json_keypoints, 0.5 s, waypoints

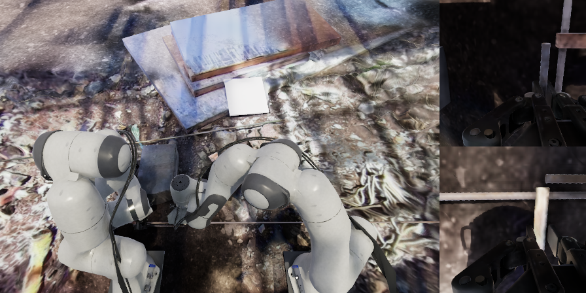R 263 185 20, 2 9 -100, -1 100 9, 22. L 201 372 21, -23 0 -97, 97 1 -23, 9. Camera -151 -15 1181, 57 3 -82, 1 -100 -2
{"right": {"points": [261.2, 174.5, 139.2, 263.6, 164.3, 17.9, 263.1, 206.0, 21.6]}, "left": {"points": [228.4, 371.8, 138.2, 215.3, 372.2, 18.1, 186.8, 372.0, 24.8]}}

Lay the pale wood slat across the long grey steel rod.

{"right": {"points": [260.2, 166.8, 174.4, 262.7, 153.6, 52.8, 262.1, 201.3, 57.0]}, "left": {"points": [228.6, 371.8, 138.2, 210.9, 372.2, 19.1, 191.4, 372.1, 23.7]}}
